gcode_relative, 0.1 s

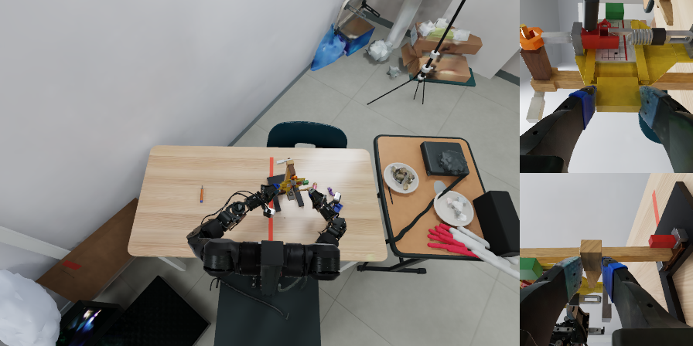R 374 -178 137, 82 57 -1, -1 -1 -100, 15. L 349 -29 207, 57 -82 -4, -3 2 -100, 34. Camera -160 24 1328, 46 2 -89, 4 -100 0

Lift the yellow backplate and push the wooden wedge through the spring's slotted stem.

T1 G91 G1 X0.0 Y0.0 Z0.0 A0.0 B0.0 C0.0 S0.0
T2 G91 G1 X0.0 Y0.0 Z0.0 A0.0 B0.0 C0.0 S0.3
